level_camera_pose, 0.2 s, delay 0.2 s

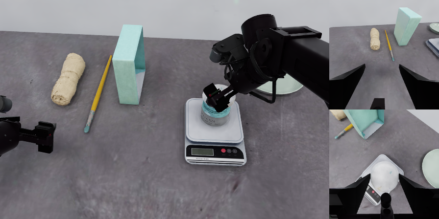R 135 486 469, -32 87 38, 77 1 63, 77. L -283 485 380, 18 58 80, 98 0 -22, 87. Camera 613, 0 75 66, 100 0 0
R534621367468587538577501563077 L429621345518558580598500478087

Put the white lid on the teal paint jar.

R534624367469587538577500563088
